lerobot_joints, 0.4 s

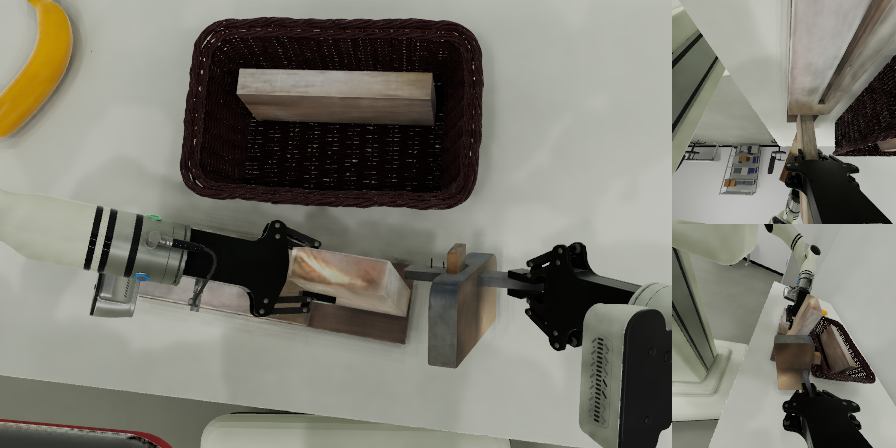R joints 4 51 -139 -99 145 32 -139, 234 -238 122, 29 64 -71, 93 -3 36, 9. L joints -24 -111 119 68 -99 -62 -88, 238 -54 109, -12 -87 -47, 99 -14 1, 28. Camera 134 -200 850, 21 17 -96, 3 -98 -17
{"right_j1.pos": 3.5, "right_j2.pos": 50.8, "right_j3.pos": -139.0, "right_j4.pos": -98.6, "right_j5.pos": 144.7, "right_j6.pos": 31.7, "right_j7.pos": -139.3, "right_grip.pos": 15, "left_j1.pos": -23.8, "left_j2.pos": -110.8, "left_j3.pos": 119.1, "left_j4.pos": 67.5, "left_j5.pos": -98.7, "left_j6.pos": -61.9, "left_j7.pos": -87.6, "left_grip.pos": 47}

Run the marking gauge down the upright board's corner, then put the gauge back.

{"right_j1.pos": 0.0, "right_j2.pos": 45.7, "right_j3.pos": -143.1, "right_j4.pos": -112.7, "right_j5.pos": 134.6, "right_j6.pos": 11.5, "right_j7.pos": -142.6, "right_grip.pos": 0, "left_j1.pos": -23.8, "left_j2.pos": -110.8, "left_j3.pos": 119.1, "left_j4.pos": 67.5, "left_j5.pos": -98.7, "left_j6.pos": -61.9, "left_j7.pos": -87.6, "left_grip.pos": 0}
